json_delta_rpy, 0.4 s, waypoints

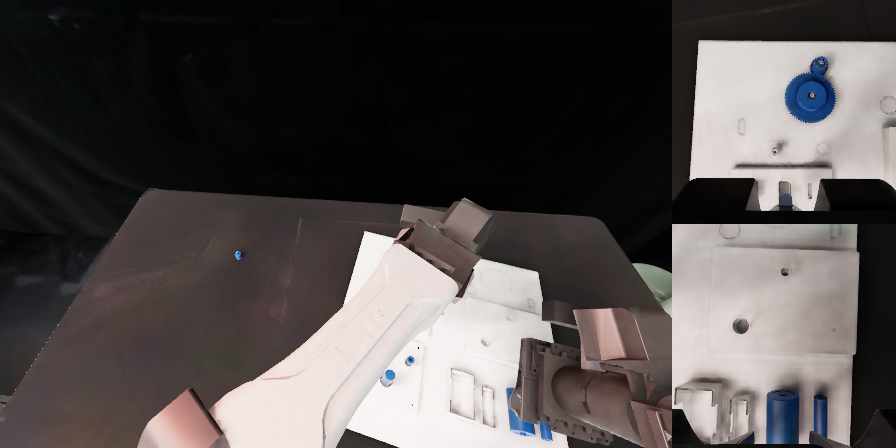R 253 -241 59, 34 -7 -94, -21 -98 -1, 47. L 401 -73 71, 43 -13 -90, -25 -97 2, 9. Camera 192 55 550, 63 0 -78, 4 -100 2

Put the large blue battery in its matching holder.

{"left": {"position": {"x": -0.2, "y": -0.4, "z": -15.5}, "rotation": {"roll": 1.5, "pitch": 1.2, "yaw": 0.4}, "grip": 0.00}}
